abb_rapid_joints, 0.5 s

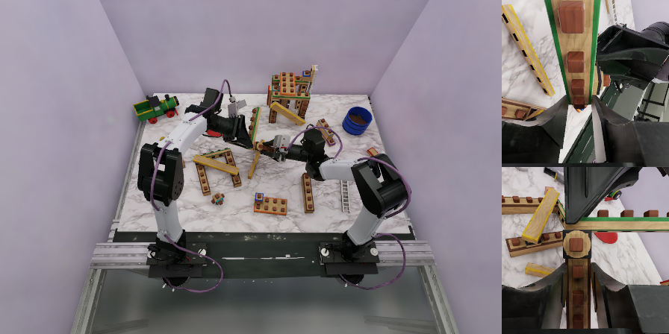R joints 26 100 45 46 -47 -33, 358 -6 146, 28 95 -13, 89 -20 42, 31. L joints -18 109 90 -41 50 -7, 361 56 174, 7 -83 -55, -45 -52 73, 31. Camera -161 69 939, 48 -3 -87, -1 -100 2
T_ROB_R: MoveAbsJ [26.1,100.5,44.8,45.6,-46.9,-33.2], vmax, fine, tool0;
T_ROB_R: g_MoveTo 31.4;
T_ROB_L: MoveAbsJ [-17.7,109.4,90.0,-40.7,50.4,-6.5], vmax, fine, tool0;
T_ROB_L: g_MoveTo 30.8;

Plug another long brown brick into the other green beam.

T_ROB_R: MoveAbsJ [26.0,100.1,44.3,45.6,-46.5,-33.5], vmax, fine, tool0;
T_ROB_R: g_MoveTo 0.0;
T_ROB_L: MoveAbsJ [-17.7,109.1,89.7,-40.3,50.0,-6.9], vmax, fine, tool0;
T_ROB_L: g_MoveTo 65.6;
